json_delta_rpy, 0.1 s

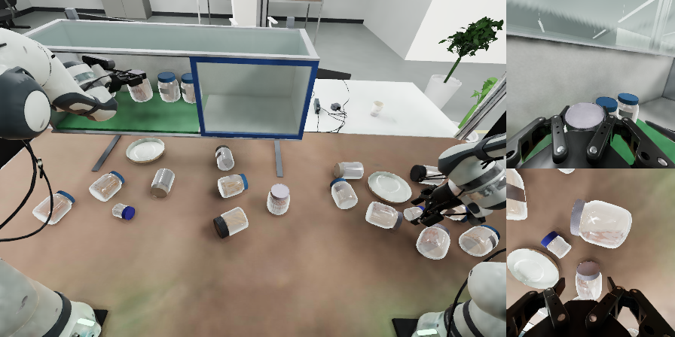R 367 -561 112, 16 29 -94, -91 41 -3, 88. L 824 514 388, 90 -42 -13, -42 -91 3, 71. Camera -144 34 822, 71 -1 -71, 2 -100 3

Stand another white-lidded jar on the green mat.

{"left": {"position": {"x": 4.1, "y": 0.2, "z": -0.9}, "rotation": {"roll": 0.2, "pitch": 0.2, "yaw": 0.0}, "grip": 0.70}}
